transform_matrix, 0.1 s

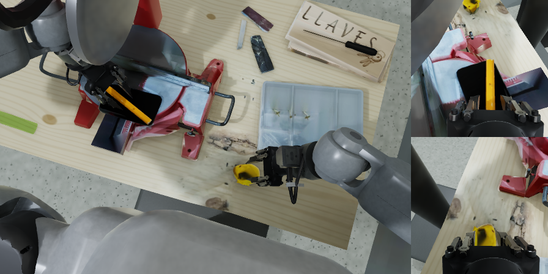R 249 -89 86, -14 43 -89, 95 32 0, 40. L 326 268 119, -17 -42 -89, -93 37 0, 41. Camera 122 -10 1020, 19 6 -98, 29 -96 0
right matrix: -0.286 0.947 -0.143 0.249 0.846 0.320 0.426 -0.089 0.449 0.001 -0.893 0.086; gripper: 0.040
left matrix: -0.331 -0.929 -0.165 0.326 -0.829 0.370 -0.421 0.268 0.452 -0.002 -0.892 0.119; gripper: 0.041

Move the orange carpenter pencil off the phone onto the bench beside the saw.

right matrix: -0.286 0.947 -0.144 0.249 0.846 0.320 0.427 -0.089 0.451 0.000 -0.893 0.086; gripper: 0.039
left matrix: -0.333 -0.928 -0.167 0.326 -0.827 0.372 -0.421 0.267 0.453 -0.002 -0.892 0.115; gripper: 0.040
